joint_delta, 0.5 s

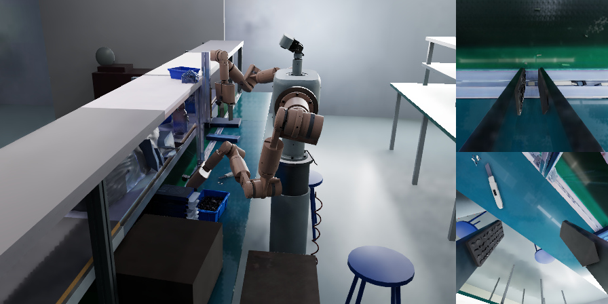R joints -23 44 60 -104 85 136 9, 359 -430 268, -5 1 -100, 63 -77 -4, 82. L joints -101 -111 156 -81 35 88 -64, 500 56 13, 64 1 -77, 0 -100 -1, 16. Camera 41 1769 873, 13 -93 -34, -99 -14 0

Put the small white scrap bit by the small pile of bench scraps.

L500500500500500499500488
